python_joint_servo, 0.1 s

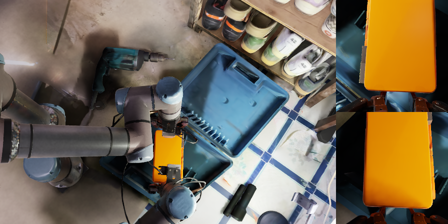R joints 87 -123 146 -113 -79 137, 237 -86 114, 0 20 -98, 66 -74 -15, 37. L joints 51 -88 121 -123 -98 -80, 401 58 113, -10 -10 -99, -67 74 -1, 38. Camera 232 -101 1129, 20 20 -96, 70 -71 0
right.servo_j([1.519, -2.143, 2.550, -1.977, -1.372, 2.385])
right.gripper.move(0.037)
left.servo_j([0.886, -1.529, 2.119, -2.138, -1.713, -1.404])
left.gripper.move(0.038)

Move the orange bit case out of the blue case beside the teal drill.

right.servo_j([1.642, -2.089, 2.431, -1.890, -1.374, 2.222])
left.servo_j([0.938, -1.775, 2.257, -2.061, -1.716, -1.630])
left.gripper.move(0.037)
